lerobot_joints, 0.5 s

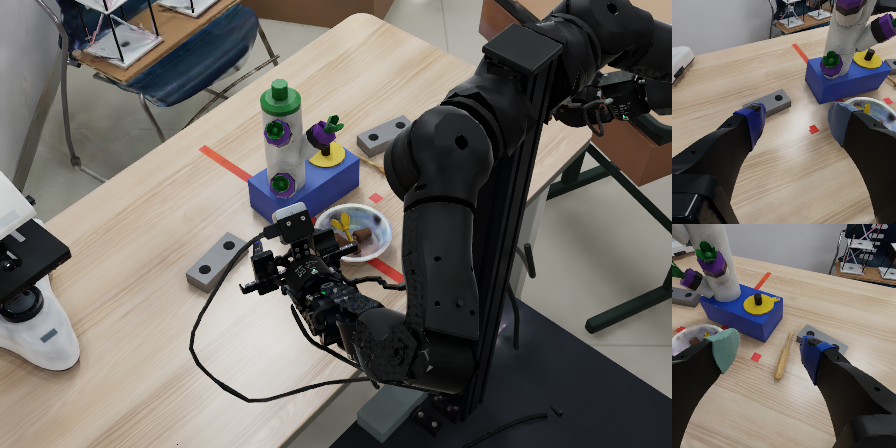R joints -58 42 10 115 31 7 25, 210 -196 210, 89 35 -30, 36 -93 -1, 49. L joints 52 -50 -6 114 -35 -4 -20, 218 199 212, 88 -37 -29, -39 -92 1, 50. Camera -372 735 1126, 45 -50 -74, -74 -67 0
{"right_j1.pos": -58.2, "right_j2.pos": 42.2, "right_j3.pos": 10.5, "right_j4.pos": 114.9, "right_j5.pos": 30.7, "right_j6.pos": 7.0, "right_j7.pos": 24.5, "right_grip.pos": 49, "left_j1.pos": 51.8, "left_j2.pos": -50.0, "left_j3.pos": -6.4, "left_j4.pos": 114.3, "left_j5.pos": -35.4, "left_j6.pos": -3.7, "left_j7.pos": -19.5, "left_grip.pos": 50}

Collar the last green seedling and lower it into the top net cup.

{"right_j1.pos": -58.2, "right_j2.pos": 42.2, "right_j3.pos": 10.5, "right_j4.pos": 114.9, "right_j5.pos": 30.7, "right_j6.pos": 7.0, "right_j7.pos": 24.5, "right_grip.pos": 50, "left_j1.pos": 54.7, "left_j2.pos": -50.4, "left_j3.pos": -8.6, "left_j4.pos": 115.1, "left_j5.pos": -35.4, "left_j6.pos": -3.4, "left_j7.pos": -19.5, "left_grip.pos": 50}
